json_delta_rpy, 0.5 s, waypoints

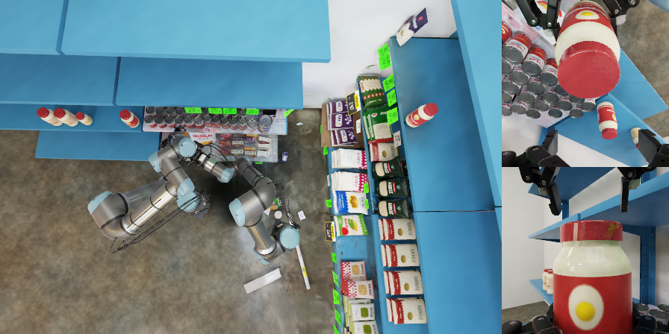R 265 431 213, 23 97 -1, 97 -23 0, 70. L 276 481 333, 26 59 -76, -92 39 0, 87. Camera -18 -3 1656, 21 2 -98, 33 -94 5

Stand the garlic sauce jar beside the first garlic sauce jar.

{"right": {"position": {"x": -2.5, "y": 7.9, "z": 0.9}, "rotation": {"roll": 0.2, "pitch": 0.1, "yaw": 0.3}, "grip": 0.34}, "left": {"position": {"x": -0.1, "y": 0.0, "z": 0.1}, "rotation": {"roll": 0.0, "pitch": -0.1, "yaw": 0.0}, "grip": 1.00}}
